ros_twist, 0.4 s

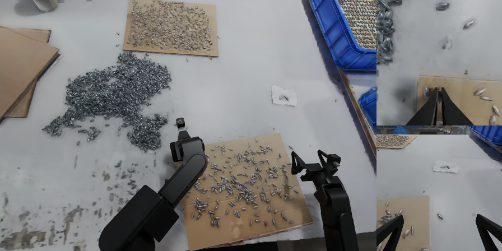R 444 -234 92, 94 0 -35, 0 -100 1, 99. L 498 209 33, 26 5 -97, 19 -98 0, 5. Camera 259 284 820, 39 -12 -91, -8 -99 10

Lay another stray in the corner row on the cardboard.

right_twist: {linear: {x: 0.000, y: 0.000, z: 0.000}, angular: {x: 0.00, y: 0.00, z: 0.00}}
right_gripper: {position: 0.099}
left_twist: {linear: {x: -0.010, y: 0.002, z: -0.019}, angular: {x: 0.00, y: 0.00, z: -0.01}}
left_gripper: {position: 0.000}
